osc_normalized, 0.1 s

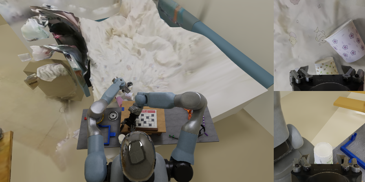R 266 90 214, -56 46 -68, 66 75 -4, 69. L 787 50 44, 45 -24 -86, -50 73 -46, 85. Camera -92 0 1296, 56 -2 -83, -5 -100 -2

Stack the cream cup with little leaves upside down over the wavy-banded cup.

[0.018, -0.003, 0.012, 0.000, 0.000, 0.000, -0.33, 0.012, -0.007, -0.028, 0.000, 0.000, 0.000, -0.65]
